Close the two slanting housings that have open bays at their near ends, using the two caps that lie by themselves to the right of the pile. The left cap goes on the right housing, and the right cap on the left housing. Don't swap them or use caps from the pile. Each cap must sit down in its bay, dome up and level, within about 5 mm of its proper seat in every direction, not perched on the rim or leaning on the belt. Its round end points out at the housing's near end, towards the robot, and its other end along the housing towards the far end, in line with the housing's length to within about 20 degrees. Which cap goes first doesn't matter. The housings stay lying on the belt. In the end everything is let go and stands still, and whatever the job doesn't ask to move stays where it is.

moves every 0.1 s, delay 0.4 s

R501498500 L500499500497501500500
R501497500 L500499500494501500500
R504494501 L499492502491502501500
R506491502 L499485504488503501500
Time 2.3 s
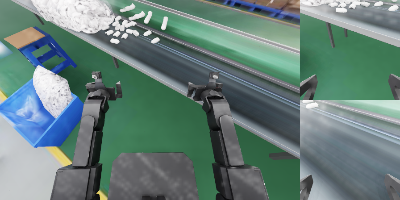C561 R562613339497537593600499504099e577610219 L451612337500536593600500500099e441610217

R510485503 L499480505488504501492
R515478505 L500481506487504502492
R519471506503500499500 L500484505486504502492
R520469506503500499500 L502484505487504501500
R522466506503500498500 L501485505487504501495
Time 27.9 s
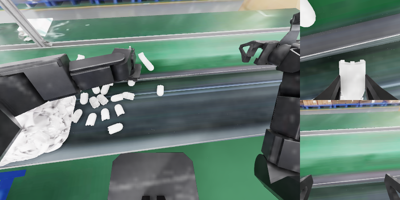C561 R598568347496537593600500504099e606597239 L477613341501597523600502491032e414553295

L463483513503504499500
L462484514503503499500
L460485514502502500500
L460485515502502500500
L461484515503502499500
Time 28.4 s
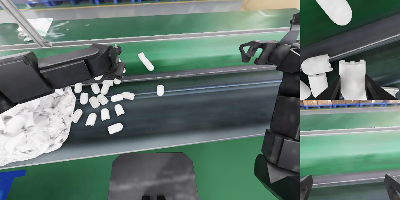C561 R598568347496537593600500504099e606597239 L460611342503598520598501480032e401547288

L462485515503502500500
L465488515502502500500
L472489515502502500500
L476490514
L485489511503500500500
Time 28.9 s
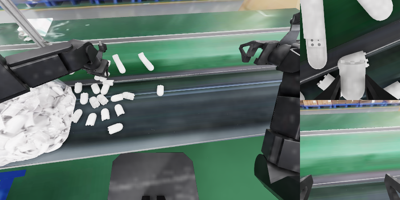C561 R598568347496537593600500504099e606597239 L442610344505598519596500473032e391542280

L492493511
L498496511
L498499511
L500499509
L503499508
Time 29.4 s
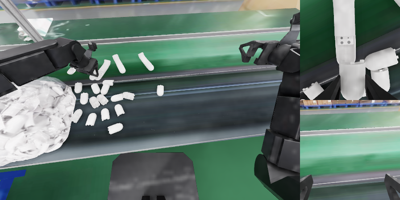C561 R598568347496537593600500504099e606597239 L431611347505598519595501470032e387540277

L504498506
L504500505
L505501505
L506502505
L506500504
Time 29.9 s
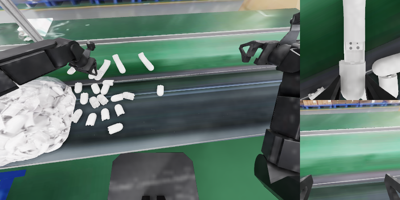C561 R598568347496537593600500504099e606597239 L428612350505598520596501471032e388540277

L505497503
L505496502
L505496502
L505496502
L505496502
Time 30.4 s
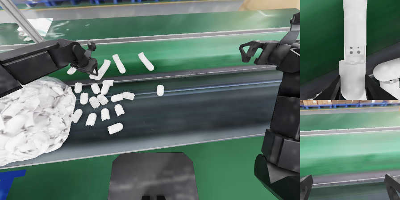C561 R598568347496537593600500504099e606597239 L428614352505598521596501471032e389541278

L505496502
L504496502
L503496502
L502497501
L501498501
L500498501
L500498501
L500498501
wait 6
L501502501
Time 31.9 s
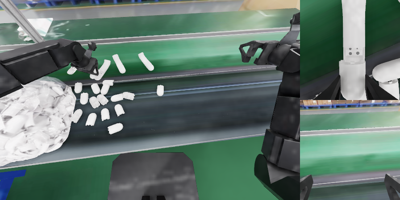C561 R598568347496537593600500504099e606597239 L429614352506598521596501471032e389541278

L502505502
L503508504
L503510503
L499511502
L497511501499499500500
L497512501
L497511501
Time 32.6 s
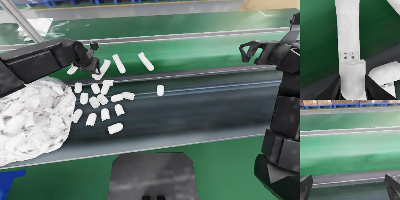C561 R598568347496537593600500504099e606597239 L431614353507597522595500470032e390541279

L497512500
L497511499
L497511499
L497511497
L497510496
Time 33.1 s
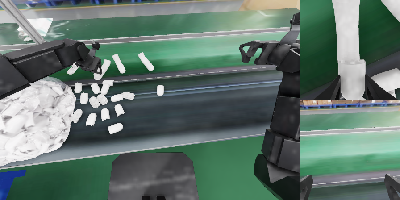C561 R598568347496537593600500504099e606597239 L432615356508597523595500469032e392542281

L496509496
L496509496
L496509495
L497508496
L497508496
